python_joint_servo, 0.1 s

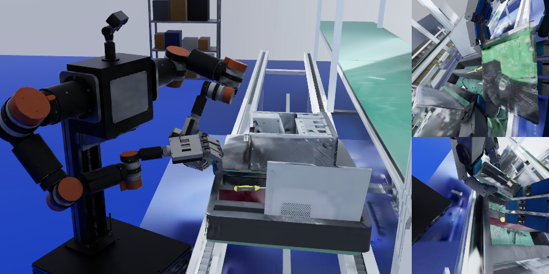R joints 129 -95 14 75 -60 -33 -58, 459 35 225, -19 50 -85, -98 -14 14, 80, tips -100 -48 146, -135 -162 144, -92 -157 141, -64 -172 138. L joints -162 -81 -15 87 -85 -68 -88, 453 146 196, 93 17 -31, 3 -91 -41, 55, tips -102 60 138, -107 128 140, -80 143 139, -52 158 134. Torso joints 515. Base. Head 26 43. Camera 1353 -1411 935, -48 81 -34, 86 51 0
right.servo_j([2.259, -1.661, 0.253, 1.305, -1.046, -0.582, -1.020])
right.gripper.move(0.080)
right.move_thumb(-0.100, -0.048, 0.146)
right.move_index(-0.135, -0.162, 0.144)
right.move_middle(-0.092, -0.157, 0.141)
right.move_ring(-0.064, -0.172, 0.138)
left.servo_j([-2.823, -1.414, -0.263, 1.519, -1.475, -1.188, -1.540])
left.gripper.move(0.055)
left.move_thumb(-0.102, 0.060, 0.138)
left.move_index(-0.107, 0.128, 0.140)
left.move_middle(-0.080, 0.143, 0.139)
left.move_ring(-0.052, 0.158, 0.134)
torso.move(0.515)
base.move(0.000, 0.000, 0.000)
head.move(0.449, 0.748)

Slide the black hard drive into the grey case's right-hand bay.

right.servo_j([2.240, -1.672, 0.261, 1.235, -1.196, -0.552, -0.830])
right.gripper.move(0.078)
right.move_index(-0.134, -0.161, 0.144)
left.servo_j([-2.781, -1.449, -0.359, 1.506, -1.414, -1.351, -1.566])
left.gripper.move(0.054)
left.move_thumb(-0.101, 0.061, 0.138)
head.move(0.448, 0.747)
